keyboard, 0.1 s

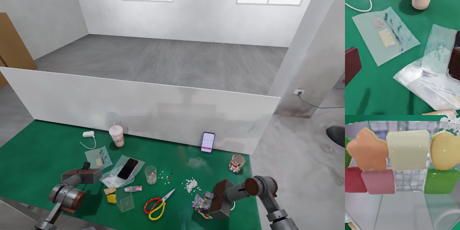R 165 853 316, -43 89 13, 39 6 92, 74. L -434 816 486, -2 67 74, 100 0 3, 84. Base. Camera 950, 0 66 75, 100 0 0

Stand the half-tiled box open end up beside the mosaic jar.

R> a4 r2 w5 j4 x41
